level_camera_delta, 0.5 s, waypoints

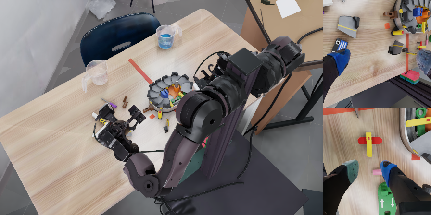R 180 1031 693, -31 94 -16, -50 -2 87, 31. L -118 950 532, 18 75 63, 72 -54 44, 92. Camera 1105, 0 85 53, 100 0 0

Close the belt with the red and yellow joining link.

R503503497499498499501 L500500500500500500501
